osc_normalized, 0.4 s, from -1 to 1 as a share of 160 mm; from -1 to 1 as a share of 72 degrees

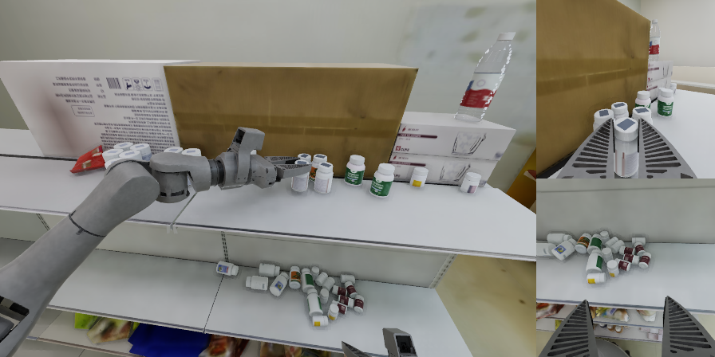R 351 -258 130, 67 1 -74, -1 -100 -2, 119. L 596 -67 589, 53 -83 -19, -84 -54 0, 40. Base. Camera 59 24 855, 86 0 -50, 0 -100 0

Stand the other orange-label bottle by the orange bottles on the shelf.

[0.000, 0.000, 0.000, 0.000, 0.000, 0.000, -0.98, 0.010, -0.018, -0.028, -0.002, -0.001, 0.002, 0.12, 0.000, 0.000, 0.000]
